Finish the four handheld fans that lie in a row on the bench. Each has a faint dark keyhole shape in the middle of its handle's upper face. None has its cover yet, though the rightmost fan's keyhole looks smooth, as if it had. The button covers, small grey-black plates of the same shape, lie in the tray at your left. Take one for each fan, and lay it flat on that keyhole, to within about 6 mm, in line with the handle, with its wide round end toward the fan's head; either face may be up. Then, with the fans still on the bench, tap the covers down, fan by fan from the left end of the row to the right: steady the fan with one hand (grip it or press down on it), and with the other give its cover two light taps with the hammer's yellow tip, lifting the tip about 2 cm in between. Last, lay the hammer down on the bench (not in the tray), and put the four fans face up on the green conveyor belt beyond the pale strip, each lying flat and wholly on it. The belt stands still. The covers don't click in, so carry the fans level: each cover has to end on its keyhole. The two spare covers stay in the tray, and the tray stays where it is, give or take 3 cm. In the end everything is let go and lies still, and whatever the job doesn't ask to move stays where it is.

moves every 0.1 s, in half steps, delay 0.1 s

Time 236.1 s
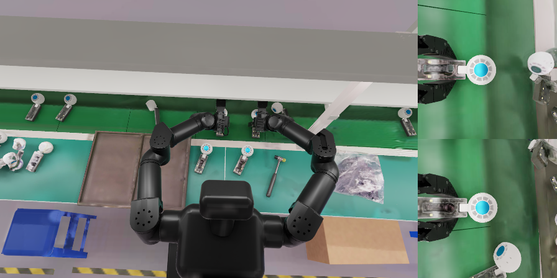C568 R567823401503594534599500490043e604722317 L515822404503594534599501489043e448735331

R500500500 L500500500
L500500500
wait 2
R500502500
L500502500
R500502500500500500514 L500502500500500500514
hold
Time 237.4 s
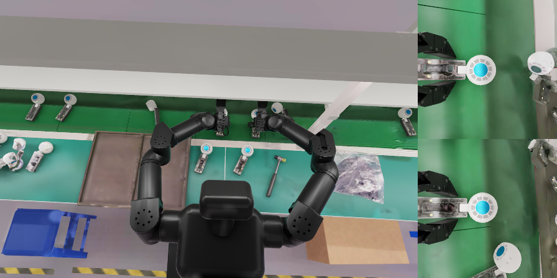C568 R567823401503594534599500490047e604723317 L515823404503594534599501489047e448735331

hold
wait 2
R500500500500500500509 L500500500500500500509
R500498500500500500509 L500498500500500500509
R500498500500500500507 L500498500500500500507
hold
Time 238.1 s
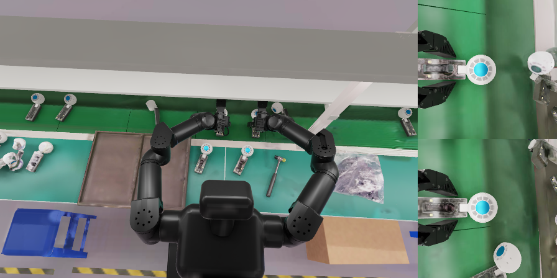C568 R567823401503594534599500490053e604722317 L515823404503594534599501489053e448735331

hold
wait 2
R499478491 L499478493
R500456485 L498456484
R497442486 L502442484
R495442485 L504442480
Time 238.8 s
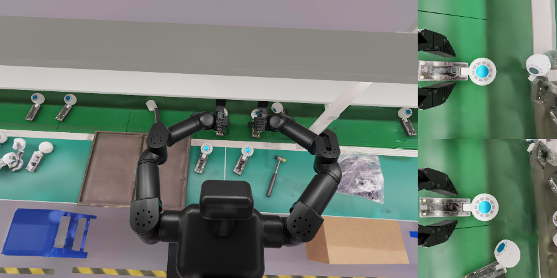C568 R567818399504594534599500489055e607720315 L514817402502594534599501490055e444734331

R498460480502502501500 L502462479
R498478478502504501500 L499480476501504498500
R498488473500504500500 L497490471
R496488472500504500500 L497490471500504500500e475514492
R498488473499506502500e518512482 L500492470500506500500e477516493
